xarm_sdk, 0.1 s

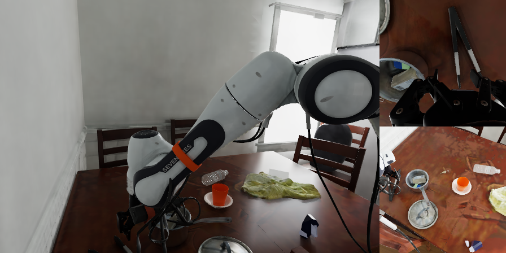R 662 178 106, 12 -4 -99, 30 95 0, 72. Camera 182 570 602, 59 -77 -22, -79 -62 5
arm.set_servo_cartesian([662.0, 177.6, 105.6, -180.0, 7.5, 162.5])
arm.set_gripper_position(694)

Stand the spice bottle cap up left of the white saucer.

arm.set_servo_cartesian([647.7, 152.1, 119.6, -181.2, 12.6, 149.8])
arm.set_gripper_position(645)
